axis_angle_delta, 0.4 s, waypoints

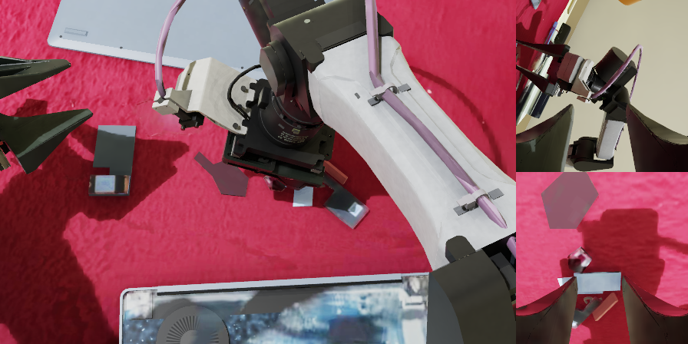R 423 -9 13, 0 28 -96, 98 -17 -5, 42. L 443 201 145, 59 -80 -14, 47 20 86, 51. Camera 158 12 702, 35 2 -94, 1 -100 -2

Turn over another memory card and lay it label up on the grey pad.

right position: 0.4 0.2 3.5; rotation: 0.59 -0.79 -0.18 4.8; gripper: 3.0
left position: 0.0 -1.7 1.9; rotation: -0.02 -0.50 -0.86 3.3; gripper: 4.4
